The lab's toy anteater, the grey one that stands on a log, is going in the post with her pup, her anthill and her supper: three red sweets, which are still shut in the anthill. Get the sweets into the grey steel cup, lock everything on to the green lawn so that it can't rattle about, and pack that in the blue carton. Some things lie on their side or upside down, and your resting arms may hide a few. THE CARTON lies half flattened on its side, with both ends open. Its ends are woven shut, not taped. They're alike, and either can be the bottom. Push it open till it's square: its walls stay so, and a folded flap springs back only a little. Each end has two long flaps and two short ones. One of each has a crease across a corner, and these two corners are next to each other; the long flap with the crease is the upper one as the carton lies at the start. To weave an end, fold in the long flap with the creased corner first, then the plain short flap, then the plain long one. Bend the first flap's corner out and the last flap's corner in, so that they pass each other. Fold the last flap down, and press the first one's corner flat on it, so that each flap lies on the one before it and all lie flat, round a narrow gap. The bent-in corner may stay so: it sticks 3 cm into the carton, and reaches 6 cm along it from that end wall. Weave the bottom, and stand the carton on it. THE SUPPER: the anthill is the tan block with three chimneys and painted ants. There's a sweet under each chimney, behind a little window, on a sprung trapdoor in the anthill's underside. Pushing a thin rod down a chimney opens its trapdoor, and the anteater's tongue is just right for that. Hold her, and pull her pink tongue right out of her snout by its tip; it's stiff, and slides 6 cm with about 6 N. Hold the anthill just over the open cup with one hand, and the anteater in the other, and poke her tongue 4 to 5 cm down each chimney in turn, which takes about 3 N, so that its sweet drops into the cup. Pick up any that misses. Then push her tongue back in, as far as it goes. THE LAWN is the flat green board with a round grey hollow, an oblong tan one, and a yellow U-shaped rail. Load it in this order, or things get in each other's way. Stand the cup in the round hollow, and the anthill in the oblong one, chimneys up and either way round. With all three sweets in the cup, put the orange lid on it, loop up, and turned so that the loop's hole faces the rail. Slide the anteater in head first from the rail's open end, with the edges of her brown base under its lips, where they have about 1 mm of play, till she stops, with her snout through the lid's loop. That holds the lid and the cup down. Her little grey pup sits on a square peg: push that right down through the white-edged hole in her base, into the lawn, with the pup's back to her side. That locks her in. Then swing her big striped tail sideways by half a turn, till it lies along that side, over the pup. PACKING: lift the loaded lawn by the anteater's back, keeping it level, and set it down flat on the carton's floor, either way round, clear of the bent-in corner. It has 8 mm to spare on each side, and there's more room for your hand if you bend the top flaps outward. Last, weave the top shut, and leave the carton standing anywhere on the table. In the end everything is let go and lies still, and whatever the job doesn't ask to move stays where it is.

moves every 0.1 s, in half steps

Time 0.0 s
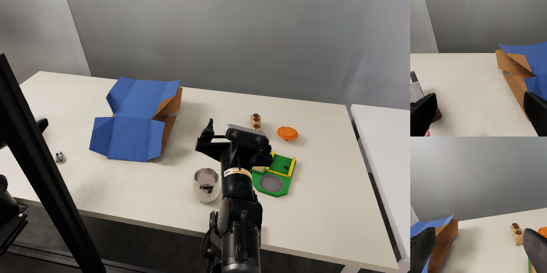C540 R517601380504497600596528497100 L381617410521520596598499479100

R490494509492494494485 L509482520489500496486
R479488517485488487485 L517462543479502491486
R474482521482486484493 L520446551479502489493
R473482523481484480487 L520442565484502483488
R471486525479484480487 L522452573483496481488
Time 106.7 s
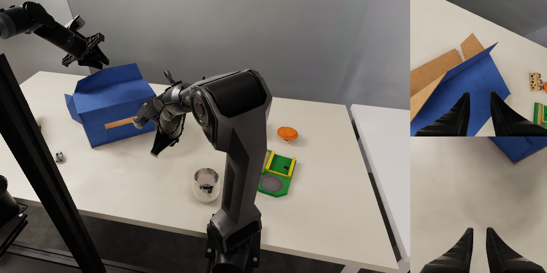C540 R475638411489588546548464580015 L423600459554574540583446488023

R559504488487498499507 L496500501508520506505
R567506488487498497507 L494502501510522506505
R581504485485498497500 L495500503512526507500
R557504488487498499500 L497504503505520505500
R558504486487498499500 L499504502505520505505
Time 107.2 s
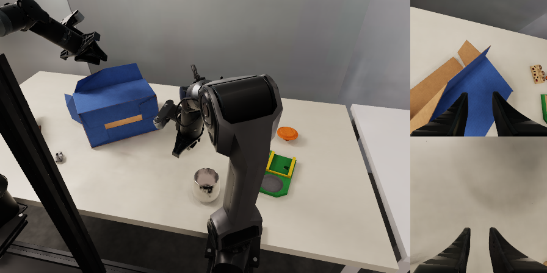C540 R490638408491592537546471584021 L422598461557572540582452470029

R567504486487498499500 L497506503508522506505
R581504485485498497500 L495506505512526507500
R557504488487498499500 L499508502508520506500
R557504488487498499507 L499508504507520504500
R566502491487498499507 L499506504510522506500
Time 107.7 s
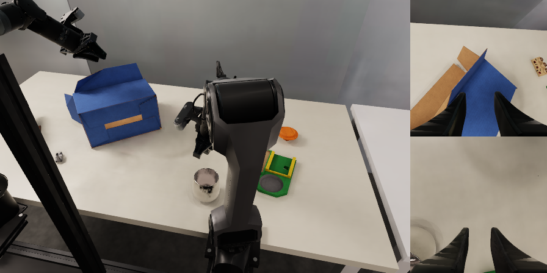C540 R504639405493596528545478587026 L420596463559570540579458455032

R580500491485498497500 L498506507512526505500
R556500495489498498500 L499508502507520504500
R556504495489498498500 L501510504507520504508
R566506492487498499500 L501510504510522506508
R580506491483498498500 L501510506512526507500
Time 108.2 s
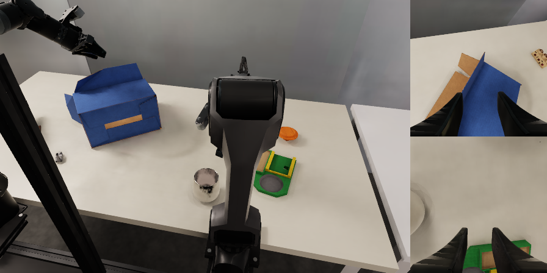C540 R519639403495598521544483588027 L420596465562568539573467440039

R558506494487498499500 L501510504507520504500
R560506494487498499500 L501512504507520504500
R570506492485496497500 L501512506509522504500
R586506488483496498500 L502512508514524505500
R562506491487496499500 L503512503507520504500
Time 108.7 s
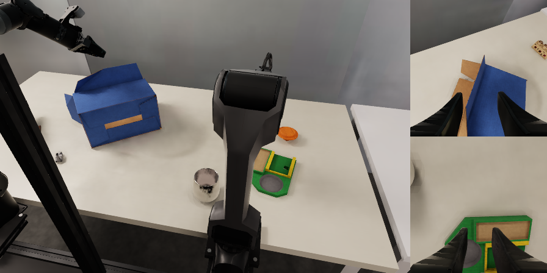C540 R533639400497599511543491590027 L419596468565566538566477428040

R564508491487496499500 L503514503507520504500
R572508491485498497500 L503516505509522504500
R584508488483498496500 L504516507514524505500
R563508489487498497500 L505516503509520502500
R549522490490496500500 L505516503509522504500
